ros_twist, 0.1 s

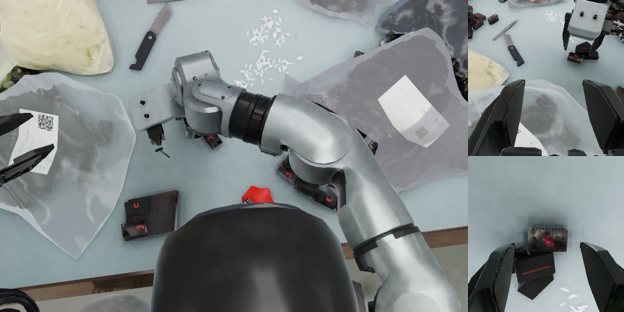R 288 76 38, -4 17 -98, 98 19 0, 53. L 250 272 160, 47 -79 -39, -85 -52 2, 48. Camera 109 18 698, 16 -1 -99, -9 -100 0

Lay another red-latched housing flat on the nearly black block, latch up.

right_twist: {linear: {x: 0.000, y: 0.013, z: -0.041}, angular: {x: 0.00, y: 0.00, z: 0.00}}
right_gripper: {position: 0.054}
left_twist: {linear: {x: 0.000, y: 0.000, z: 0.000}, angular: {x: 0.00, y: 0.00, z: 0.00}}
left_gripper: {position: 0.049}
